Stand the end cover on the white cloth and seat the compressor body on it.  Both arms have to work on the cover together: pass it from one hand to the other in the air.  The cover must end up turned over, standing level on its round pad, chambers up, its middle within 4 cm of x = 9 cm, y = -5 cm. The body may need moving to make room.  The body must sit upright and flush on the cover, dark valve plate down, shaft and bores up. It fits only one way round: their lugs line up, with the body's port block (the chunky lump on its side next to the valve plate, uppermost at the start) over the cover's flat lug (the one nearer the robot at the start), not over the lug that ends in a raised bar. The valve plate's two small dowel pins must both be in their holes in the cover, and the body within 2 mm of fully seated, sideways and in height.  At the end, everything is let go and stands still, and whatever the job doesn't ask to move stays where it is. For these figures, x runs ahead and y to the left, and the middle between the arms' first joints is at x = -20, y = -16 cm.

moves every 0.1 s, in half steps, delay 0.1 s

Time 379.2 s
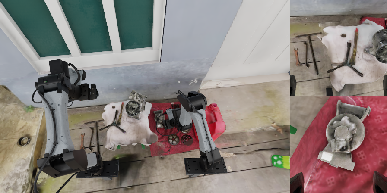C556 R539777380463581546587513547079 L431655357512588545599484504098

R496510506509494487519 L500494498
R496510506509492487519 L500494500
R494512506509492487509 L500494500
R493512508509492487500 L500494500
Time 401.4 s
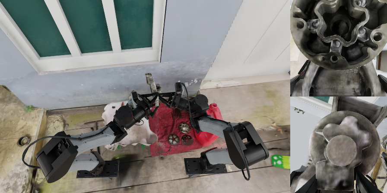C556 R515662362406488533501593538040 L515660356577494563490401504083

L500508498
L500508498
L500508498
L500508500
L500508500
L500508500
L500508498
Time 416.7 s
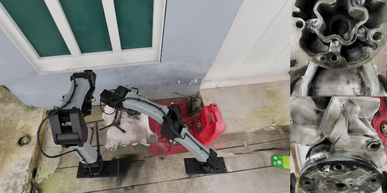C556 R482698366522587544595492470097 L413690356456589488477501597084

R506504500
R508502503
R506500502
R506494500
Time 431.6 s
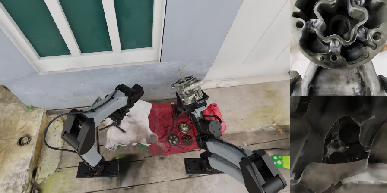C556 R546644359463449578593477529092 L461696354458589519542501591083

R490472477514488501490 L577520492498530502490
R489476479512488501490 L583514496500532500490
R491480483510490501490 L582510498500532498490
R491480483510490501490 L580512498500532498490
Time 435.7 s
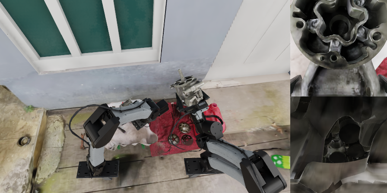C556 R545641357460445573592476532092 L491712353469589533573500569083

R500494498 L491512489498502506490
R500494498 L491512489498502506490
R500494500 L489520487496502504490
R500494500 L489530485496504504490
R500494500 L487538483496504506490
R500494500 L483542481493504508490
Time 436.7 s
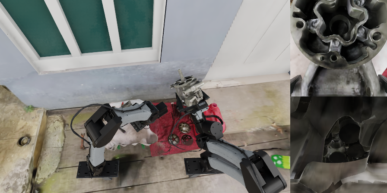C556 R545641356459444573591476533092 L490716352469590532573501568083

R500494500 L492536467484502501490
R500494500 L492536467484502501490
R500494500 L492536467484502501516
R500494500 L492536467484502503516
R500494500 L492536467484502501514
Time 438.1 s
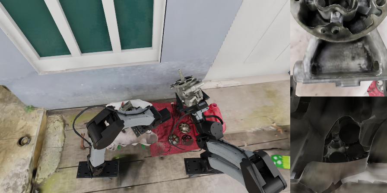C556 R545641356459444572591476533092 L492718346468589532578506562098

L520426479493508487500
L518414479498512478500
L510412475500518476500
L502408470498522476500
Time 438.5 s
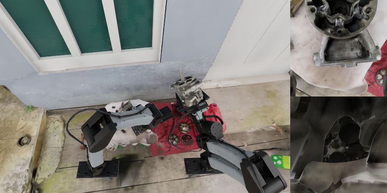C556 R545640356459444572591476533092 L493707344472590534581503558098

L500436472495520482500
L498440470495522482500
R502496502 L494436468495524482500
R502496502 L491424463497528480500
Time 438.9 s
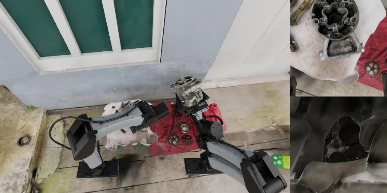C556 R544640356459444572591476533092 L492694343483590540586493551098

R502496502 L494442466495524484500
R492498497500496500490 L496442466495526484500
R484498493500492500490 L496438466495528484500
R475500488500488500490 L496418466498530478500
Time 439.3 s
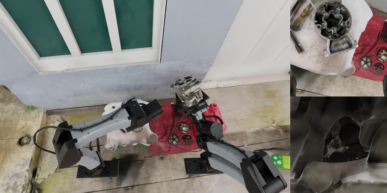C556 R544640356459444572591476534092 L489683340494589544590486541098

R479500490500490500490 L502430472498526478500
R473502488498488498490 L502432472498526478500
R467504486498486498490 L496432468497528480500
R459504479498482498490 L494418468500532478500
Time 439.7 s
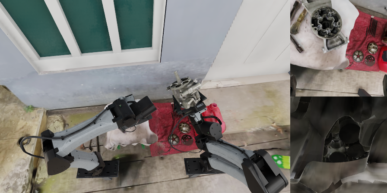C556 R540641353454444569589476540092 L488672337506588547593477530098

R469502484498486498490 L496430472497526480500
R469504484498486498490 L498432474499528480500
R467506482498484498490 L500432472497530480500
R460504475500480498490 L498418470500532478500
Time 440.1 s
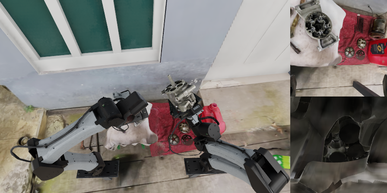C556 R534641350448445565584476548092 L486660335519585549593469519098

R471504484500486498490 L502436472499528480500
R467508482498484498490 L508436473499530480500
R459512481496482496490 L510432471499534480500
R454516477494480494490 L512422471500536476500
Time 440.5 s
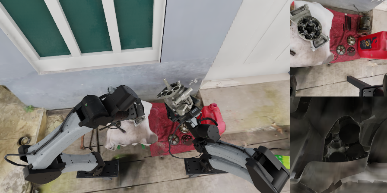C556 R529640345442444559580476555092 L485649334531581550591460508098

R452518474494478494490 L520418471502538474500
R452518472494478494490 L526416472504542474500
R456518475494480494490 L530426472502540476500
R461518479494484494490 L534434474502542478500
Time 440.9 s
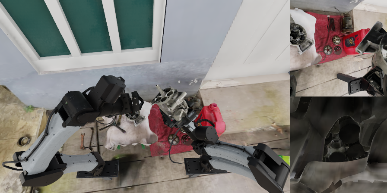C556 R523641339435445552572476565092 L486634333546573550586449495098

R467518488496488494490 L536444475499540480500
R471518492496490494490 L536448477499538482500
R474518496496492494490 L534454474499536484500
R482514499496494494490 L528468476497530486500
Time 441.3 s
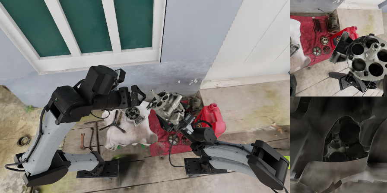C556 R519642335431446547567476570092 L489625333558567547580443482098

R488510501496496496490 L524474476497526488500
R490508503 L520474477497524488500
R490508503 L520474479499522488500
R492506501 L520476479497520490500
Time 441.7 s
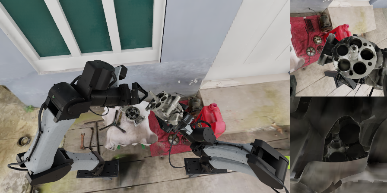C556 R518643335430447547566476571092 L491621333564564543576440476098

R492506501 L520478479497520490500
R492506503 L517478481497520490500
R492506503 L515480481497520490500
R492504501 L513484481497518490500
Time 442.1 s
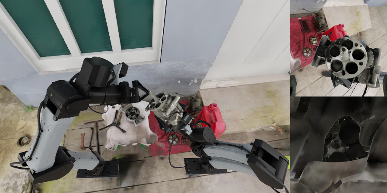C556 R518643335429447547566476571092 L493618333567562541574439472098

R492504503 L514490479497516492500
R494504504 L511492481496514494500
R494504504 L511492481496514494500
R494504504 L511492481496514494500
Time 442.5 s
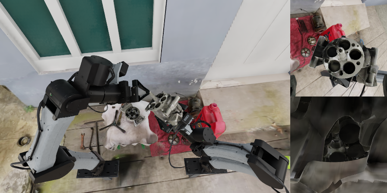C556 R517643335429447547566476572092 L493617333568561540573438471098

R494504504 L511494481494512494500
R494504504 L511494483494512494500
R494504504 L511494483494512494500
R494504504 L511494483494512494500
R494504504 L511494481494512494500
R494504504 L509494481494512494500
R496504502 L509496485496510496500
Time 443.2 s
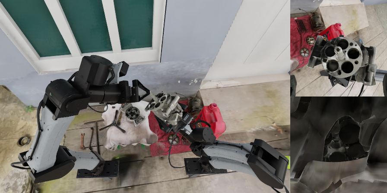C556 R517643335429447547565476572092 L493616332569560540572437470098

R498504500 L507496486496510496500
L507496486496510496500
L507496486496510496500
L507496486496508496500
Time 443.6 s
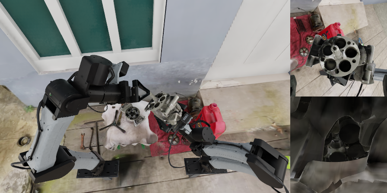C556 R517643335429448547565476572092 L493616332570560539572437470098

L507498486496508496500
L507498488496508496500
L507498486496508496500
L507498486496508496500
L507498488496508496500
L507498488496508496500
L507498486496508496500
L507498486496508496500
L507498486496508496500
L507498488496508496500
L520516497493508491491
L531534510491506489491
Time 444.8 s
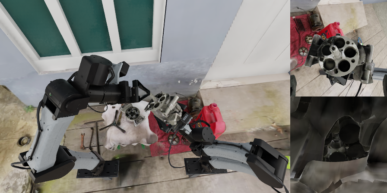C556 R517643335429448547565476572092 L494616332571560538571436469096

L539554517487504489483
L539558515485504491487
L529546508484504493494
L526534500488504493489
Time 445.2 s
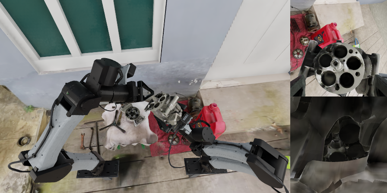C556 R517643335429448547565476572092 L500624337573558536568433470077

L526524498490504493489
L526522498492504495495
L524520496492504495500
L521520493492504497500
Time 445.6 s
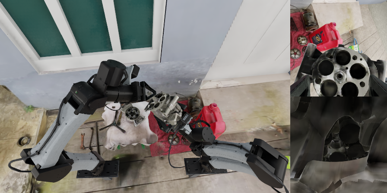C556 R517643335429448547565476572092 L503627339574557536567431472066

L518522495492504499493
L520520495494504500493
L522524498494504500500
L524528500494502500500
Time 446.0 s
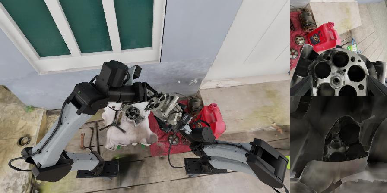C556 R517643335429448547565476572092 L505627339575556535565430471060

L520526501494502502500
L514522499494502502500
L510518499494502502500
L510516497494502500500
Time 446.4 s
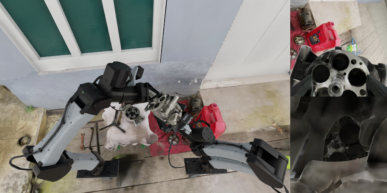C556 R517643335429448547565476572092 L507629339575556534565430471060

L510516497494502500500
L510518497494502502500
L508516495494502502500
L508516497494502502500
L508516497494502502500
L508516495494502502500
L508516495494502502500
L508516495494502500500
L508516495494502500500
L508516495494502502500
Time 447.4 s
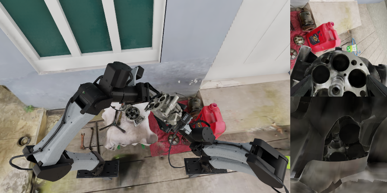C556 R517643335429448547565476572092 L507629340575556535566430472060

L506512494
L508512495
L508512495
L508512495
L506512494
L506512494
L508512495
L508512495
L506512494
L508512495
L506512494
L506512494
L508512495
L506512494
L508512495
L508512495
L506512494
L506512494
L506512494
L506512494
L506512494
L506512494
L506512496
L506512498
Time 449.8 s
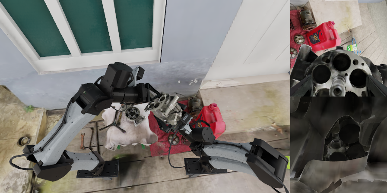C556 R517643335429448547565476572092 L507630339575557534566430473060

L506510498
L508510499
L508508499
L504504498
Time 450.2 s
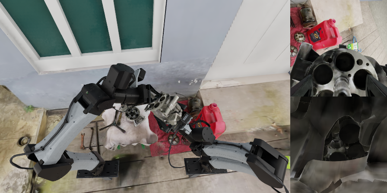C556 R517643335429448547565476572092 L508632339575558533566430473060

hold
L500494500
L500494500
L500496500
L500494500
L500494500
L500494500
L500494500
L500494500
L500496500
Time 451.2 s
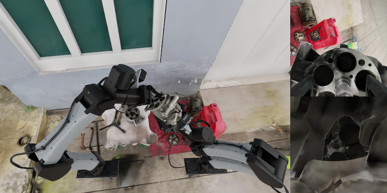C556 R517643335429448547565476572092 L509633339575558532566430474060

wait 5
L498498498
L498496498
L498496498
L498496498
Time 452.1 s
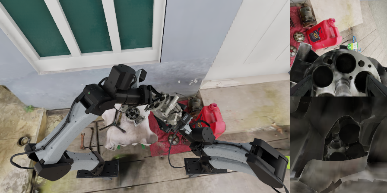C556 R517643335429448547565476572092 L509633339575558532566430473060

L498496498
L498496498
L498496498
L498496498
L498496498
L496492498
L494490498
L494486500
L492482499
L492482501
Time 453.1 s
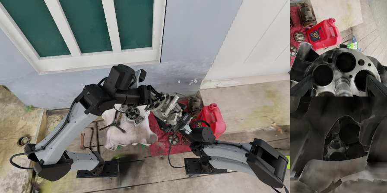C556 R517643335429448547565476572092 L509633339575558532566430474060

L496480502
L496484502
L496484502
L496484502
L496484502
L496484502
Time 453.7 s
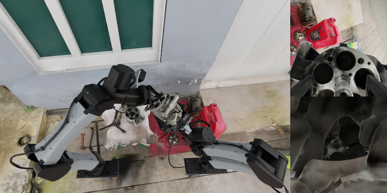C556 R517643335429448547565476572092 L508633339575558532566430474060

L498486504
L500494502
hold
L502502502
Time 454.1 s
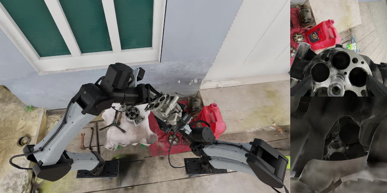C556 R517643335429448547565476572092 L508630339575557533565429473060

hold
L502502502
L502502502
L502504502
L502504502
L502504502
L502504502
L502504502
L502504502
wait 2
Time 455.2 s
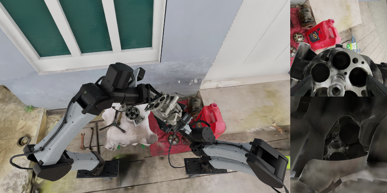C556 R517643335429448547565476572092 L508630339575557533566430473060

L500500500500500500460
L500500500500500500460
L500500500500500500462
L500500500500500500480
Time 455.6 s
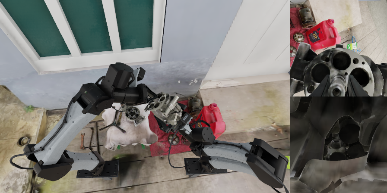C556 R517643335429448547565476572092 L508631339575558533566430473017

L502500500500502498488
L502500500500502498488
L502500500500500500488
hold
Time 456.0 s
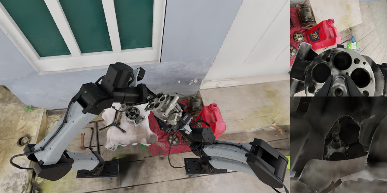C556 R517643335429448547565476572092 L508631339575558532566430473013

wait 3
R494522504497500492490 L501478492505502492490
R490540505493500487490 L501458484507504486490
R487552507489500483490 L501446480507504482490
R485556507489500483490 L499442480507504480490
R485564509487500481490 L500432476510506479490
R483574511486500477490 L500424472510506475490
R481580511484498475490 L498418470512506473490
R481584511482498475490 L498414468512508473490
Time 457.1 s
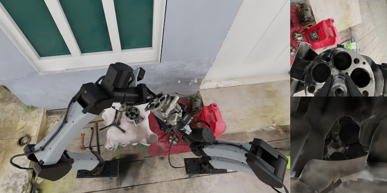C556 R517643335429447547565476572092 L508631339575558532565429473013

R479590511482498473490 L498408466512508471490
R479594511480498470490 L499402464514508469490
R477596510480498470490 L497400464514508467490
R477600510480498468514 L497398464514510467490
R477604512478498468507 L497396462514510467490
R477604512478498468506 L497396462514510467490
R477606514476500468500 L499386462517510461490
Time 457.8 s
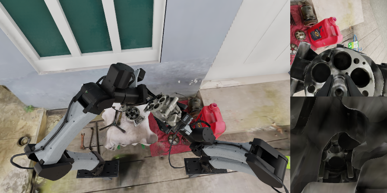C556 R517643334428447545564475572098 L507633339573560531568431475013

R479606517476500468500 L501376458517512457490
R479608519476502468500 L501372454517512455490
R477608518476500466500 L503370452515514453490
R477610518476500466500 L503370452515514453490
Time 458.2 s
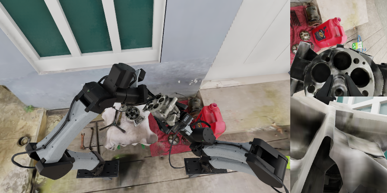C556 R517643334429446545564475572098 L507634340571562533570433475013

R477610518474500466500 L504370450515514453490
R477610518474500466500 L504370450515514453490
R477610518476500466500 L503370452515514453490
R477610518476500466500 L503370452515514453490
R477610518474500466500 L504370450515514453490
R477610518474500466500 L504370450515514453490
R477610518474500466500 L504370450515514453490
R477610518474500466500 L501370452515514453490
R477610518474500466500 L504370450515514453490
R475612518474500466500 L502372450515514455490
R475612518474500466500 L501374452515514455490
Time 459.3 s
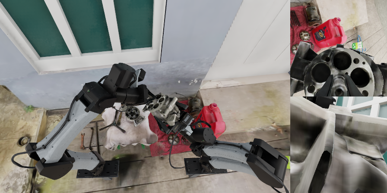C556 R517643334429446545564475572098 L507634340571562533570433475013

R477604518476500468500 L501372452515514455490
R479600517478500468500 L501372452515514455490
R477600516478500468500 L501372452515514455490
R477600514478500470500 L501372452515514455490
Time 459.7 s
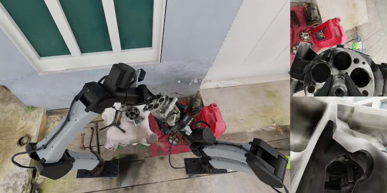C556 R517644334428447546564475572098 L507634340571562533570433475013

R479598515478500470500 L501372452515514455490
R479598517478500470500 L499376452513512457490
R479600515478500468500 L497384454513512461490
R477600512478498468500 L495404458512510467490
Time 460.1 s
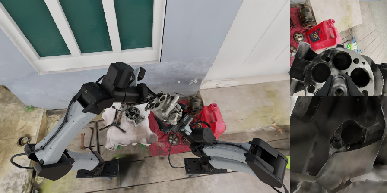C556 R517644335429447547565476572098 L508629339576556533565429473013

R475598510478498468500 L496430468510510477490
R477596510480496470500 L500450478505508482490
R477594508480496470500 L501462484505506486490
R477594508482496471500 L499464488505504488490
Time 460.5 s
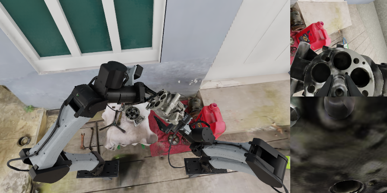C556 R517644335429448548566476571098 L508623336581549532558425469013

R477596508480496470500 L499464488505504488490
R477596508480496470500 L499464488505504488490
R475596508480496470500 L499464488505504488490
R475596508480496470500 L499464488505504488490
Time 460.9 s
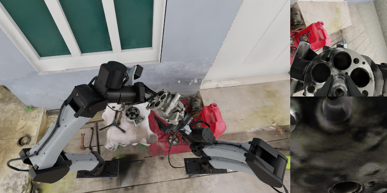C556 R517644335429448548566476571098 L508623336581549532558425469013

R477596510480496470500 L486464497505504488490
R477596510480496468500 L471466506505504488490
R477596508480496468500 L454472521505502492490
R477596508480496470500 L440478532506502496490
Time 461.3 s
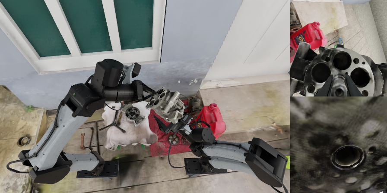C556 R517644335429448548566476571098 L506619336583546531554422469013

R477592506482496471500 L437490536506504502490
R477592506480496470500 L445504534506508504490
R477594508480496470500 L464530531507516515490
R479592509482496471500 L479558535504520522490
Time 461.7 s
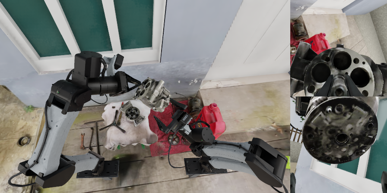C556 R517645336429449548566476572098 L492615343581544540557424469013

R479590509482496473500 L491586539504522532490
R479590507482496473500 L498608550505520540490
R477594508480496470500 L501598544502516534490
R475596508480496468500 L497614546499512540490
